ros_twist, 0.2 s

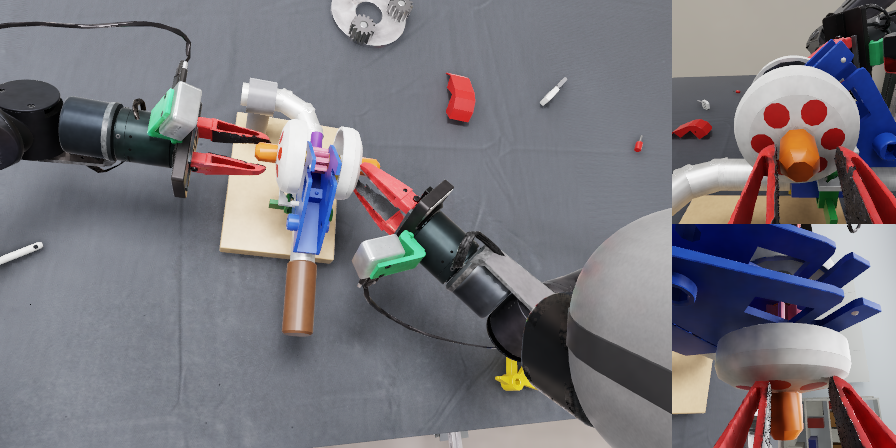R 374 15 198, 77 61 -17, 25 -5 97, 29. L 411 140 182, -16 -99 1, -99 16 0, 30. Camera 153 198 700, 31 -25 -92, -10 -97 24

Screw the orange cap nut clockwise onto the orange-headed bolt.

right_twist: {linear: {x: -0.017, y: -0.009, z: 0.006}, angular: {x: -0.01, y: 0.00, z: 0.02}}
right_gripper: {position: 0.029}
left_twist: {linear: {x: 0.004, y: 0.023, z: -0.002}, angular: {x: 0.00, y: 0.00, z: 0.00}}
left_gripper: {position: 0.030}
